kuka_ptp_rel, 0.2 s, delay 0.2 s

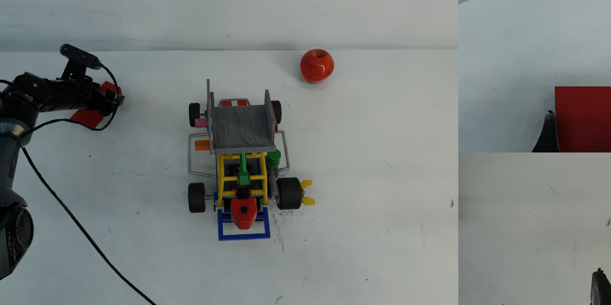R joints -22 42 -35 25 42 -34, 231 -323 213, 75 -1 -66, -1 -100 0, 14. L joints 8 150 -136 -37 46 53, 652 289 47, 62 -34 -71, -48 -87 -1, 62. Camera 97 23 684, 53 0 -85, -1 -100 0

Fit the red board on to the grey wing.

R: PTP_REL {A1 10.24, A2 0.87, A3 -0.44, A4 -9.30, A5 -0.29, A6 8.45}
R: GRIP(12.6)
L: PTP_REL {A1 -0.64, A2 -5.58, A3 8.09, A4 -1.01, A5 -1.15, A6 -0.33}
L: GRIP(21.3)
